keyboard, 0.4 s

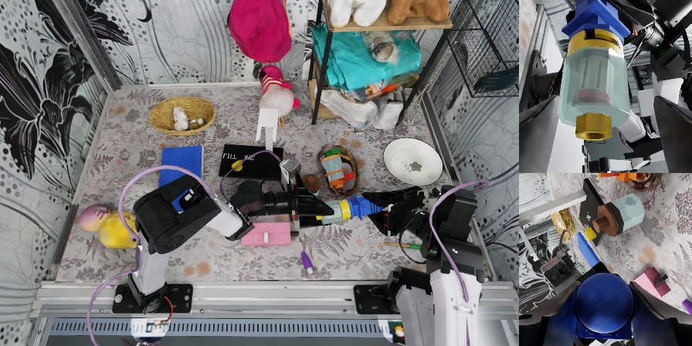R 245 694 314, -36 55 76, 15 83 -53, 42. L 138 691 284, 99 -12 0, -12 -99 -10, 81. Camera 852, -3 86 50, 100 3 0

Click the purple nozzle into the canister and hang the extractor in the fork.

R> d66 r19 w12 e18 x42 L> f1 w1 z3
